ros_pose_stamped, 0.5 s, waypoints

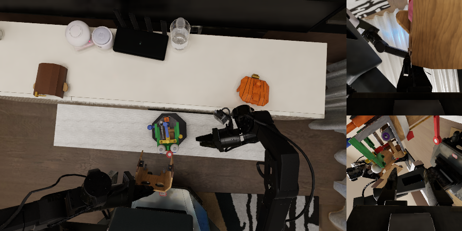R 336 -132 116, -26 92 -30, -36 -38 -85, 44. L 199 15 256, 4 -84 -54, 97 -10 23, 4. Camera 384 -34 870, 5 1 -100, 8 -100 -1
right_pose: {position: {x: 0.3361, y: -0.1316, z: 0.1164}, orientation: {x: -0.803, y: 0.078, z: 0.216, w: 0.551}}
right_gripper: {position: 0.0445}
left_pose: {position: {x: 0.1988, y: 0.0149, z: 0.2556}, orientation: {x: 0.687, y: 0.545, z: -0.279, w: 0.392}}
left_gripper: {position: 0.0040}

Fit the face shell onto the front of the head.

right_pose: {position: {x: 0.3361, y: -0.1315, z: 0.1164}, orientation: {x: -0.802, y: 0.078, z: 0.216, w: 0.551}}
right_gripper: {position: 0.0463}
left_pose: {position: {x: 0.2206, y: -0.0197, z: 0.2559}, orientation: {x: 0.630, y: 0.578, z: -0.287, w: 0.432}}
left_gripper: {position: 0.0000}
